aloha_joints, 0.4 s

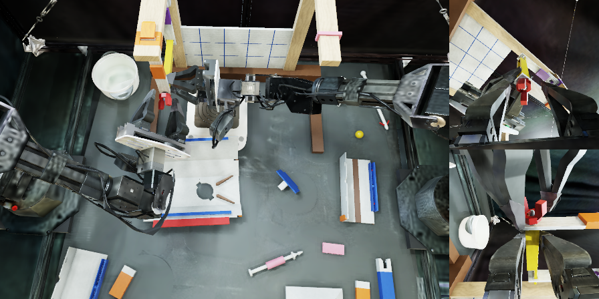R joints -27 30 4 -40 -42 -60, 197 160 211, 0 100 -2, -3 2 100, 17. L joints -12 11 38 80 99 86, 157 161 213, 100 2 3, -4 69 72, 46. Camera -183 23 836, 36 2 -93, 5 -100 0
[-0.218, 0.198, 0.664, 1.396, 1.730, 1.493, 0.76, -0.466, 0.523, 0.078, -0.695, -0.728, -1.042, 0.29]

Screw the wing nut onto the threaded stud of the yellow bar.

[-0.213, 0.227, 0.654, 1.394, 1.715, 0.584, 0.78, -0.465, 0.527, 0.081, -0.691, -0.736, -1.046, 0.08]
